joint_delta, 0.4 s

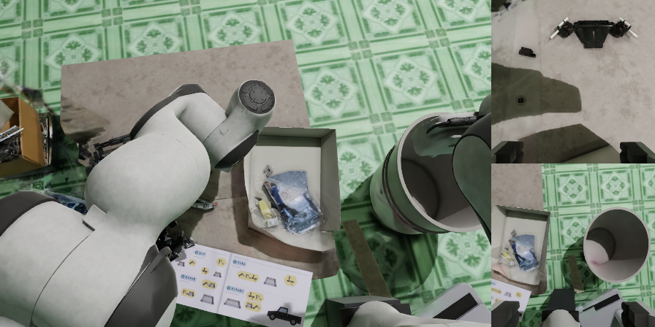R joints -3 -45 -4 -143 -4 99 40, 317 -357 439, 1 -1 -100, 1 -100 1, 78. L joints -43 27 9 -120 14 145 -67, 490 3 103, 10 17 -98, 91 -41 2, 73. Camera 150 -1 989, 29 -2 -96, -8 -100 0

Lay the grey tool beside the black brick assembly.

R500500500500500500500500 L395512536524590427374499
